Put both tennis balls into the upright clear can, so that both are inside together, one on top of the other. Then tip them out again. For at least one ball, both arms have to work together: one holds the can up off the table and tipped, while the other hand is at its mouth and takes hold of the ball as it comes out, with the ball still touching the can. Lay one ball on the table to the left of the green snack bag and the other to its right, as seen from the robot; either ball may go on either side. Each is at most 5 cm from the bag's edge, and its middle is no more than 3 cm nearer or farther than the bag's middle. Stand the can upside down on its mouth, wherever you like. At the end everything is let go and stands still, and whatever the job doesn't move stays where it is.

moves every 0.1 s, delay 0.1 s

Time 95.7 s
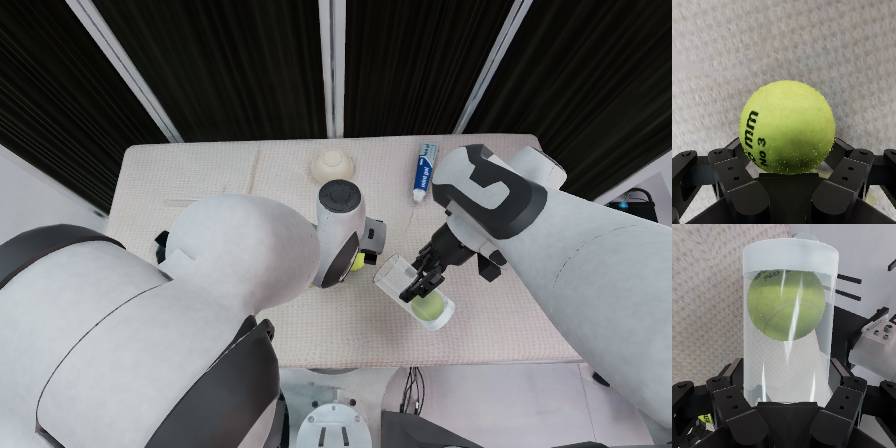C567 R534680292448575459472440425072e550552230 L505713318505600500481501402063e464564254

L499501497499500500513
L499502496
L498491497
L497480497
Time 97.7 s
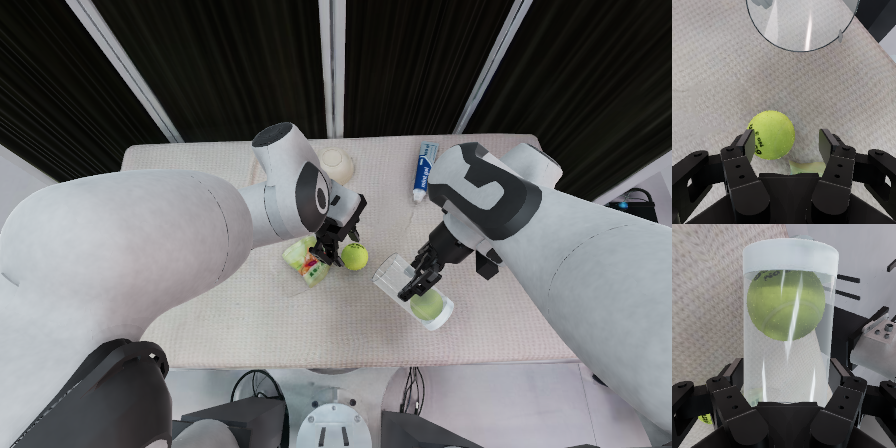C567 R533679293451576457469439427072e549552230 L507688313539588474448497414058e450555246

R498491504487497484490 L520477482497506490500
R500491503486497481490 L516479484497504491500
R500491504484497479490 L511482487498503492500
R499492506484498478490 L507485489498502494500
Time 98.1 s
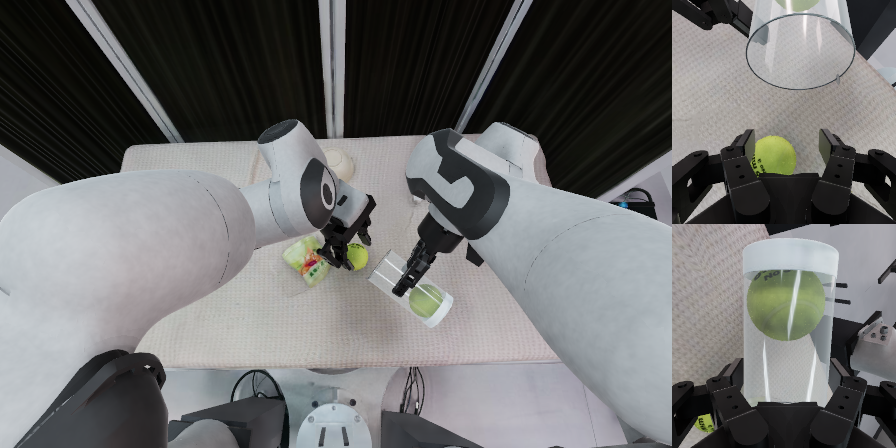C567 R531675293462577449462437433072e545553231 L512684310542586470444498417058e450555245

R499495506486498482490 L505487491498502494500
R501497505488498483490 L504488491498502495500
R502497504488498484490 L504488491498502495500
R502496504488499484490 L504488491498502495500
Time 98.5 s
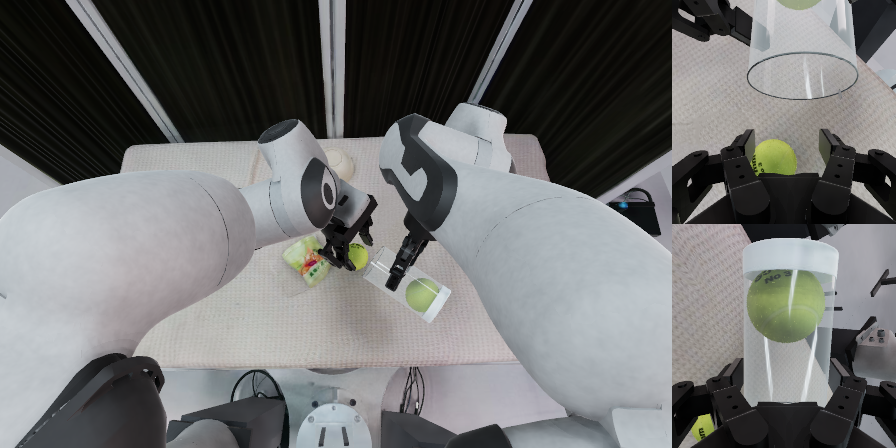C567 R529673295473576441454436439072e539556234 L513683310542585470444499417058e450554245

R503496504490499486490 L504488491498502495500
R503496504490498486490 L504488491498502495500
R502496503490498486490 L503489493499501495500
R503497502492499489490 L501492496499500497500
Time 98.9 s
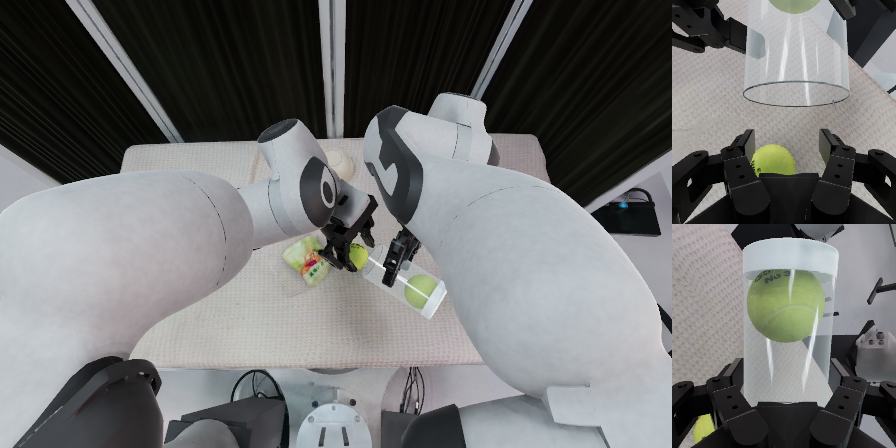C567 R528672296480574436448437443072e535559236 L514682309544584468443499418058e450554244

R504498502493499491490 L499497497
R505499501495499493490 L499500497
R506499500495499494490 L499501496
R506499499496499495490 L500501496
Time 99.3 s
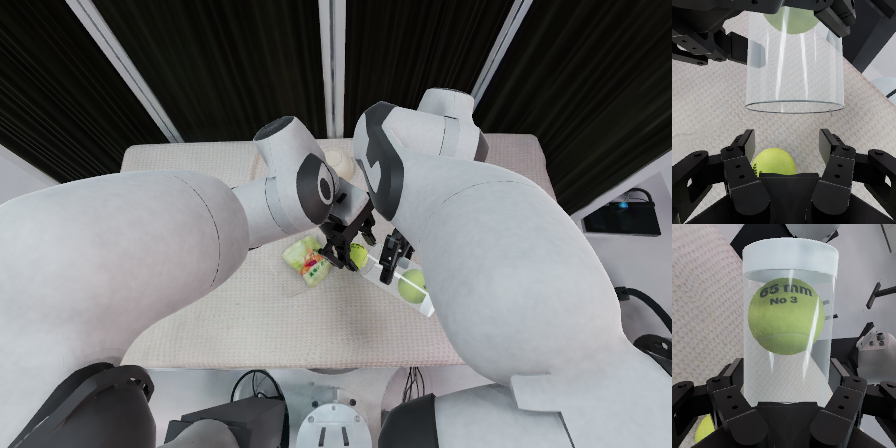C567 R527671296483573434445437445072e532561238 L514680309546583468443500418058e449554243

R506499499496499495490 L499501497
R506499499496499495490 L499501497
R505499499496499495490 L499501497
R505498499496499495490 L499501497
